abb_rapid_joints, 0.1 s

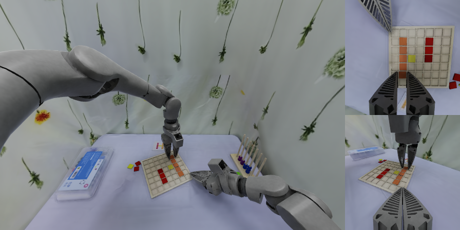R joints -100 -31 -1 -138 9 -43 31, 272 -69 21, 57 60 -57, 73 -69 0, 0. L joints -33 7 137 -68 -23 -18 -54, 394 32 21, 1 0 -100, -41 91 0, 30. Base. Camera -120 25 590, 87 0 -50, 0 -100 -1
T_ROB_R: MoveAbsJ [-100.4,-31.2,-0.7,-138.2,9.1,-42.8,31.4], vmax, fine, tool0;
T_ROB_R: g_MoveTo 0.0;
T_ROB_L: MoveAbsJ [-33.4,6.8,137.2,-67.5,-22.6,-17.8,-54.2], vmax, fine, tool0;
T_ROB_L: g_MoveTo 30.0;
Set_base [0.0,0.0,0.0];

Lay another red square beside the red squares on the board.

T_ROB_R: MoveAbsJ [-100.1,-31.2,-0.8,-138.2,9.1,-43.7,31.3], vmax, fine, tool0;
T_ROB_L: MoveAbsJ [-33.8,7.1,137.2,-68.3,-22.6,-17.8,-54.2], vmax, fine, tool0;
T_ROB_L: g_MoveTo 36.9;
Set_base [-0.2,0.1,0.0];
